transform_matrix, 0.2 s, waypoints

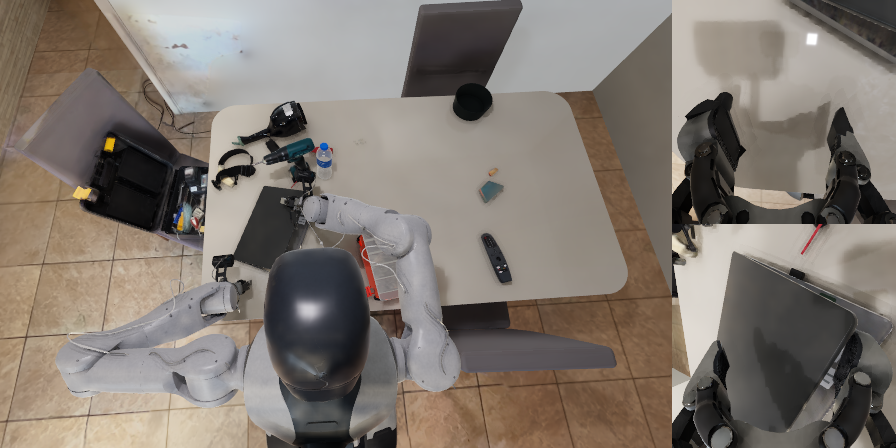R 545 101 84, 47 46 -75, 6 -86 -50, 99. L 254 314 28, 33 4 -94, 9 -100 -1, 77. Camera 55 -39 1241, 32 -1 -95, -5 -100 -1
right matrix: 0.879 0.057 0.473 0.545 -0.194 -0.864 0.464 0.101 0.435 -0.500 -0.749 0.084; gripper: 0.099
left matrix: 0.940 0.095 0.328 0.254 0.088 -0.995 0.036 0.314 0.330 -0.005 -0.944 0.028; gripper: 0.077

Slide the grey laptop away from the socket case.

right matrix: 0.878 0.057 0.475 0.546 -0.195 -0.864 0.464 0.097 0.436 -0.500 -0.748 0.087
left matrix: 0.938 0.091 0.333 0.256 0.085 -0.996 0.034 0.317 0.335 -0.004 -0.942 0.034; gripper: 0.078
